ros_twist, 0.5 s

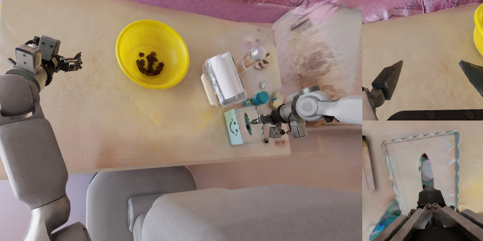R 278 -402 109, 0 0 -100, -16 99 0, 2. L 532 321 133, 77 -25 -59, -31 -95 1, 88. Camera 151 200 850, 17 -34 -92, -7 -94 33

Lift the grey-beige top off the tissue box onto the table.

right_twist: {linear: {x: 0.000, y: 0.001, z: -0.048}, angular: {x: 0.01, y: 0.01, z: 0.01}}
right_gripper: {position: 0.035}
left_twist: {linear: {x: 0.000, y: 0.000, z: 0.000}, angular: {x: 0.00, y: 0.00, z: 0.00}}
left_gripper: {position: 0.088}
